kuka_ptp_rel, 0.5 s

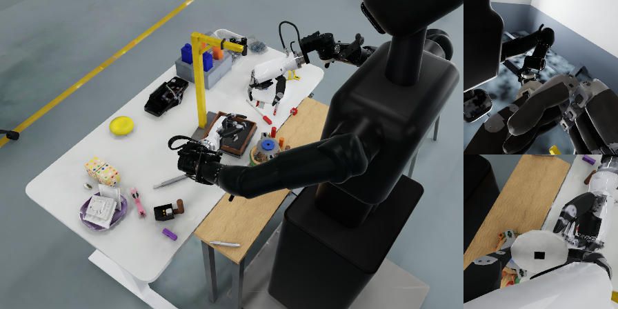R joints 43 -11 51 112 -99 44 -40, 354 22 287, -15 52 -84, 85 50 15, 63, tips -14 104 193, -14 190 200, -26 128 150, -48 134 143, -69 139 137. L joints -51 18 -18 -34 52 -54 -36, 380 65 220, -43 -81 39, 76 -57 -33, 27, tips 57 131 192, 60 181 201, 60 135 146, 80 139 136, 101 145 128. Camera -145 775 1143, 40 -48 -78, -77 -64 0

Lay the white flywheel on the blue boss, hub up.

R: PTP_REL {A1 20.53, A2 -18.50, A3 -22.13, A4 -1.64, A5 36.37, A6 -31.98, A7 -2.33}
R: GRIP(19.5)
L: GRIP(33.3)
